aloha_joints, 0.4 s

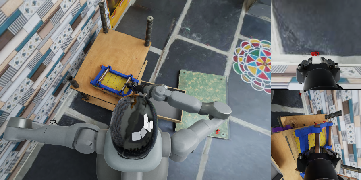R joints 5 41 -55 122 -16 -13 -29, 413 93 446, 34 76 -55, 35 43 83, 19. L joints 91 -1 22 -75 17 1 2, 59 714 96, 7 24 -97, -96 28 0, 30. Camera -41 0 1533, 36 2 -93, 9 -100 2
[1.592, -0.018, 0.390, -1.317, 0.294, 0.016, 0.040, 0.31, 0.085, 0.712, -0.959, 2.127, -0.285, -0.223, -0.504, 0.20]

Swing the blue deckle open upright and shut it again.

[1.592, -0.018, 0.390, -1.317, 0.294, 0.016, 0.040, 0.32, 0.067, 0.732, -1.031, 2.180, -0.464, -0.309, -0.480, 0.00]
